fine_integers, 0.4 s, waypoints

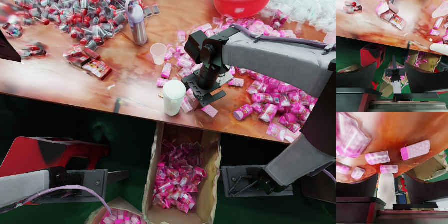R 285 -103 51, -3 0 -100, -87 -49 3, 80. L 276 356 311, 48 -2 -88, -3 -100 1, 87. Camera 52 1 558, 34 -2 -94, -3 -100 1
28472,-10312,5069,26962,-15867,-445,8031,27648,35569,31061,30273,-355,7689,8700

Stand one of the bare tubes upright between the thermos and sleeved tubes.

28186,-8488,1450,27376,-16404,-1957,7990,27651,35569,31065,30271,-356,7693,8700
